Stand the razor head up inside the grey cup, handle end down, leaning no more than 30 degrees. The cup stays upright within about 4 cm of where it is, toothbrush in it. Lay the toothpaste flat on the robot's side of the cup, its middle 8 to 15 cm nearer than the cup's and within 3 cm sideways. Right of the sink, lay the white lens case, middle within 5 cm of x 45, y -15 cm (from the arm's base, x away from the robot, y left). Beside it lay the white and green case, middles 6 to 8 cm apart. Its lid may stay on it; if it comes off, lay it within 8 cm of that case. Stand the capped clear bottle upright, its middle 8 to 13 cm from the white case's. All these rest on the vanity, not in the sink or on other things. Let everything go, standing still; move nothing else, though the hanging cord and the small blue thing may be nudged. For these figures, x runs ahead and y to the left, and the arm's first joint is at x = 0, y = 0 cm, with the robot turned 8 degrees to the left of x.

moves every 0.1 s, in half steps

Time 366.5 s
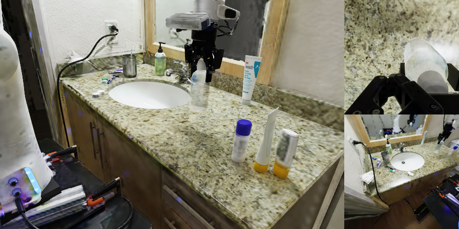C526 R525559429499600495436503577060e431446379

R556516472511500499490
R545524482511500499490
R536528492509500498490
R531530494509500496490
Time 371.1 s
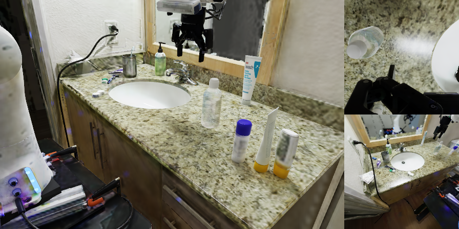C526 R515549449498600503426497567087e427445380

R436510556495490494500
R436510556496490493500
R438510557496490493500
R440512557496492493500
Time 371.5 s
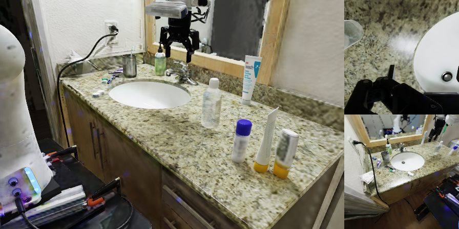C526 R505552459499600503421497562087e425445381

R442512558498492493500
R443514561497492495500
R444516563495490494500
R444518565495490494500
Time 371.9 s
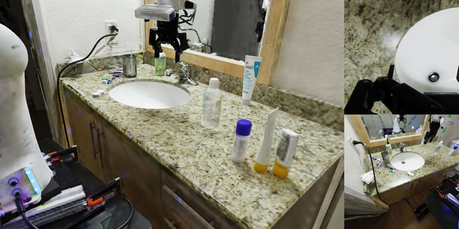C526 R496554469499600504418497557087e424445384

R445520567497490495500
R447520568498490493460
R449518569498492493460
R449518569497492495460
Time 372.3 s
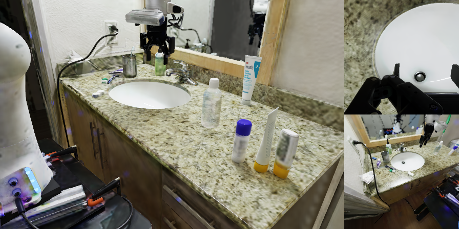C526 R486558479499600505414497551069e424446387

R448518570495492494464
R452516573495490494474
R452516578498490493484
R452516580498490493494
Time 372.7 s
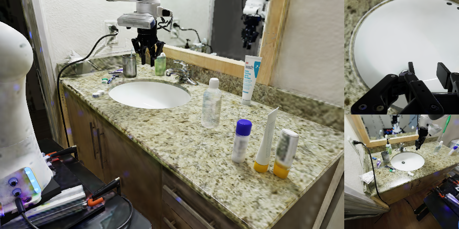C526 R476562489499600505411497545038e424448392

R452516580498490493500
R452516580497490495500
R454516580497492495500
R454518580498492493500
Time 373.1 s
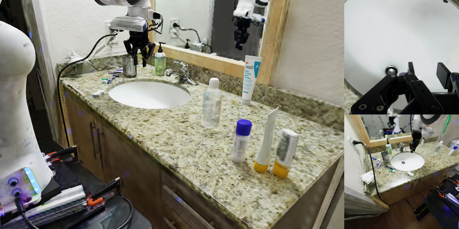C526 R467565499499600506408497540038e424450398

R453518582498492493500
R451518584498490493500
R451518584497490495500
R453518584499490496500
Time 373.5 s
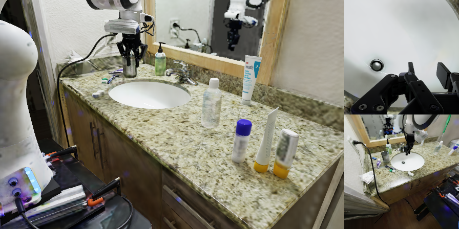C526 R458569510499600506406497533038e425454404

R453518584500490494500
R453520584500492494500
R450520586500492494500
R450520586500492494500
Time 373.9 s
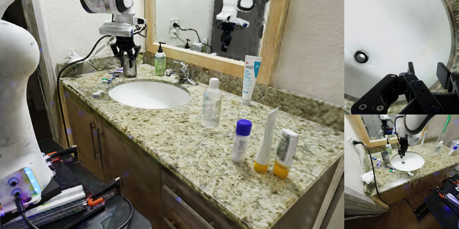C526 R450572520499600507404497527038e425458411

R450518587500490494500
R450518587499490496500
R450518587497490495500
R450520586497492495500
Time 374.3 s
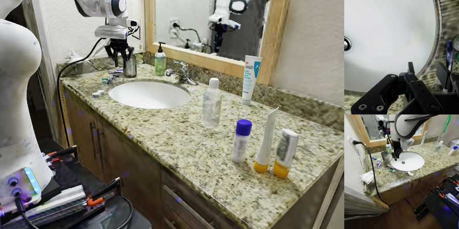C526 R441576532499600509402497520038e424464419

R452520580495492494500
R467512557495496494500
R471510550493496494500
R477506543493498494500
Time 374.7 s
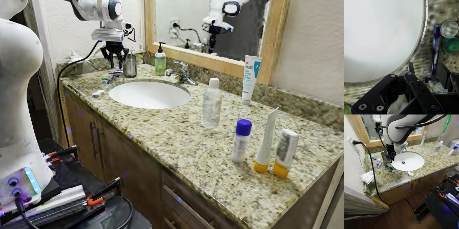C526 R434579541499599510401497516038e423470425

R478502539493498494500
R485500529493500496500
R486500525493500496500
R489498522493500496500
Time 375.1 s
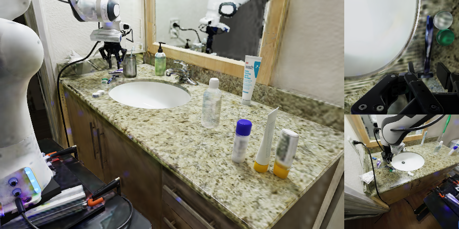C526 R430581545499599510401497514038e422474428

R490498520493500494500
R489498518493500494500
R492498514493500494500
R492496512493500494500
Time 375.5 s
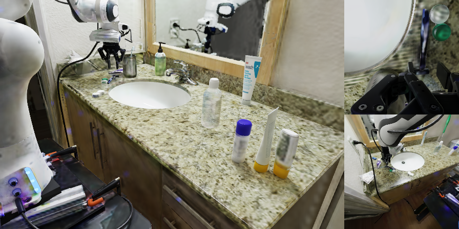C526 R428581548499599511401497512038e421477430

R492496512493500494500
R492496512493500494500
R496496507493502494500
R499494504493502496500
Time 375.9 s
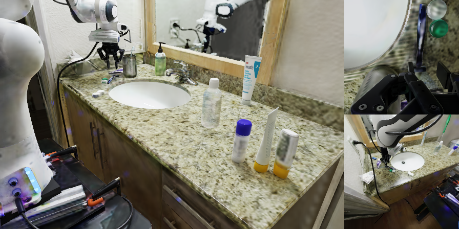C526 R427582550499599511401498511038e421478432

R502494501493502496500
R504492499493502496500
R503492497493502494500
R503492497493502494500
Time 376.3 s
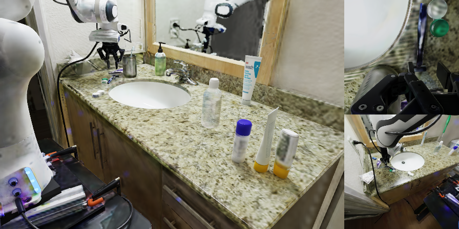C526 R427582550499600510401498511038e421479432

R502494499495504496500
R500496500
hold
hold
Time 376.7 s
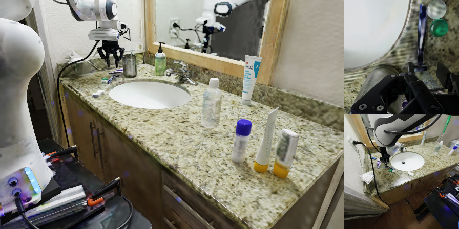C526 R427581550501600508401500512038e421480432

hold
hold
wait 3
R500512500
R500524500500498500500
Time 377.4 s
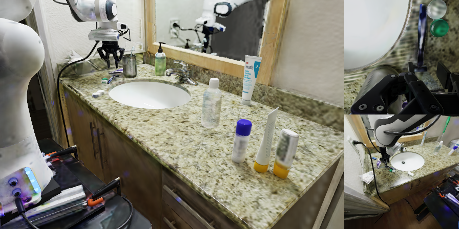C526 R427582550501600508401500513038e421480433

R499540502
R501548504
R502548509
R502536513504496499500
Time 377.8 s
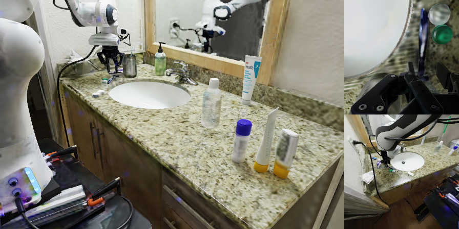C526 R427588549500600505401500512038e421482434

R504528516507496498500
R503522518507496498500
R504520516506498500500
R504522516506498500500
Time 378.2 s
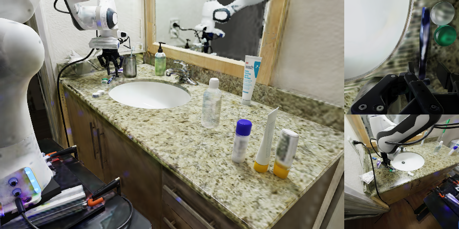C526 R427591549501600505401500511038e421484435

R506518514506498500500
R506520514506498500500
R506520514506496500500
R506516514507496498500
